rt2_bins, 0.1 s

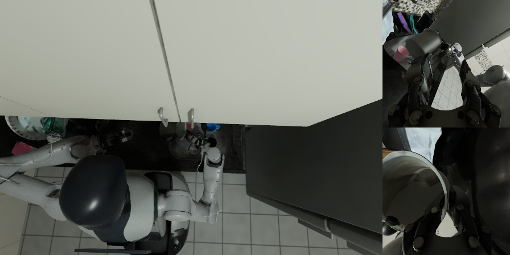R 382 -241 274, 59 76 -28, -10 -28 -96, 6. L 323 20 458, 29 -96 -2, -62 -21 75, 46. Camera 158 -301 1424, 22 1 -98, 4 -100 0

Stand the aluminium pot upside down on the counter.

0 128 129 129 136 129 125 255 129 117 126 123 129 128 159
